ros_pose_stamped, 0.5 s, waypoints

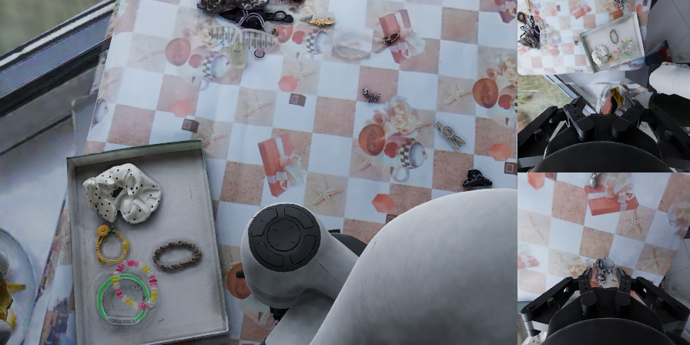R 245 -80 32, 1 -2 -100, -97 -24 0, 51. L 335 300 328, 3 1 -100, -100 4 -2, 85. Camera 86 -73 952, 34 5 -94, 14 -99 0
right_pose: {position: {x: 0.2450, y: -0.0804, z: 0.0316}, orientation: {x: 0.789, y: -0.615, z: 0.009, w: 0.004}}
right_gripper: {position: 0.0509}
left_pose: {position: {x: 0.3355, y: 0.3003, z: 0.3279}, orientation: {x: -0.694, y: 0.720, z: -0.004, w: 0.014}}
left_gripper: {position: 0.0849}

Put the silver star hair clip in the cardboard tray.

right_pose: {position: {x: 0.2524, y: -0.0688, z: 0.0231}, orientation: {x: 0.787, y: -0.618, z: -0.003, w: 0.002}}
right_gripper: {position: 0.0511}
